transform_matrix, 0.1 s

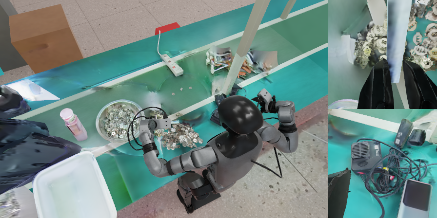R 164 -270 194, 72 35 -60, 40 -91 -4, 80. L 308 183 109, 34 -49 -80, -81 28 -52, 13. Camera -172 379 1050, 49 -23 -84, -43 -90 0
right matrix: 0.560 0.405 0.723 0.164 0.210 -0.913 0.349 -0.270 0.801 -0.044 -0.597 0.194; gripper: 0.080
left matrix: -0.479 -0.810 0.339 0.308 -0.823 0.279 -0.494 0.183 0.305 -0.516 -0.800 0.109; gripper: 0.013

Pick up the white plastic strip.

right matrix: 0.560 0.405 0.723 0.165 0.211 -0.913 0.349 -0.270 0.801 -0.043 -0.597 0.194
left matrix: -0.481 -0.796 0.368 0.318 -0.807 0.238 -0.540 0.166 0.343 -0.557 -0.757 0.119; gripper: 0.000
